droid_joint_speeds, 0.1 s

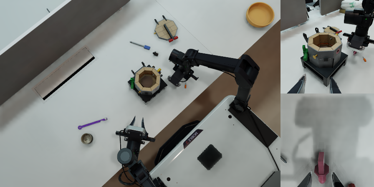R joints 17 108 75 -55 -1 -80, 331 -204 22, -1 2 -100, 99 11 -1, 28. L joints -5 54 32 6 48 15, 291 154 223, 58 -79 -20, -81 -59 -2, 33. Camera 204 200 1200, 17 -13 -98, -69 -73 -2

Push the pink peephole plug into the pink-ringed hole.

[0.00, 0.00, -0.02, 0.02, 0.00, 0.00, 0.68, 0.00, 0.00, 0.00, 0.00, 0.00, 0.00, 0.62]
